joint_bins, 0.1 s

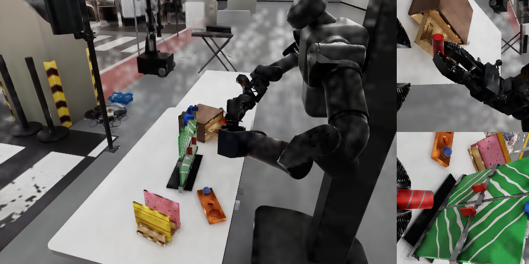R joints 22 -66 16 -135 -50 21 2, 319 -116 201, 50 67 -55, 73 -66 -15, 24. L joints -6 66 -38 -123 35 4 -41, 287 51 252, 2 -93 -37, -100 -3 1, 40. Camera 221 1039 797, 19 -85 -50, -98 -21 0

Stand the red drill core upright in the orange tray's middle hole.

116 132 137 139 145 115 158 0 125 123 126 129 126 128 126 107
